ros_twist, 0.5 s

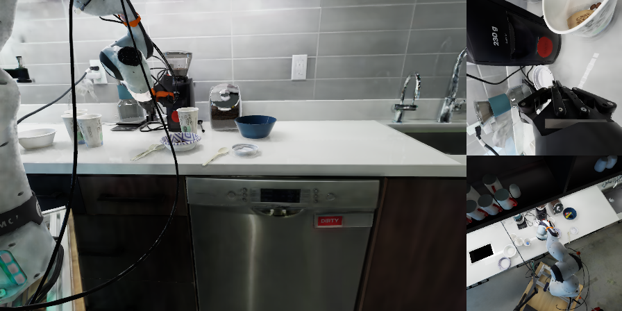R 444 516 81, 32 64 -70, -30 -63 -71, 7. Camera 141 -564 297, 51 79 -34, 84 -55 -3

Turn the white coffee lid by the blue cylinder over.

twist: {linear: {x: -0.002, y: 0.000, z: -0.004}, angular: {x: 0.00, y: 0.00, z: 0.00}}
gripper: {position: 0.007}
